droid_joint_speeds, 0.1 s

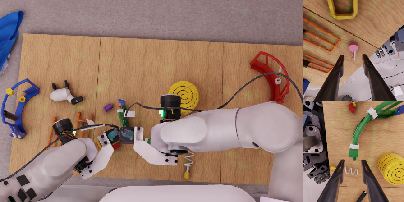R joints -98 -16 117 -10 89 -4 42, 216 17 145, 0 28 -96, 100 -7 -2, 25. L joints -33 51 -64 -13 -45 -9 76, 189 183 54, -4 6 -100, -89 -46 1, 28. Camera 141 26 1058, 18 0 -98, -3 -100 0

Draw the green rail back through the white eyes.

[-0.09, 0.31, -0.04, 0.23, 0.28, -0.11, 0.41, 0.39, 0.00, 0.00, 0.00, 0.00, 0.00, 0.00, 0.00, 0.33]
